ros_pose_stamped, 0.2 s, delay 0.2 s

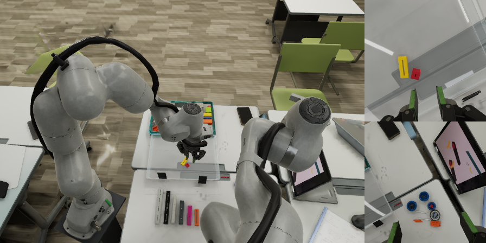R 345 -353 395, 47 3 -88, 1 -100 -2, 87. L 341 -12 90, 3 0 -100, -6 -100 -1, 31. Camera -315 -249 1109, 62 27 -74, 39 -92 0
right_pose: {position: {x: 0.3452, y: -0.3528, z: 0.3953}, orientation: {x: -0.970, y: -0.004, z: -0.245, w: 0.013}}
right_gripper: {position: 0.0874}
left_pose: {position: {x: 0.3408, y: -0.0117, z: 0.0903}, orientation: {x: -0.999, y: 0.031, z: -0.014, w: 0.002}}
left_gripper: {position: 0.0312}

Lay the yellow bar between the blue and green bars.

right_gripper: {position: 0.0875}
left_pose: {position: {x: 0.3769, y: 0.0290, z: 0.0907}, orientation: {x: -0.997, y: 0.069, z: -0.019, w: -0.001}}
left_gripper: {position: 0.0309}
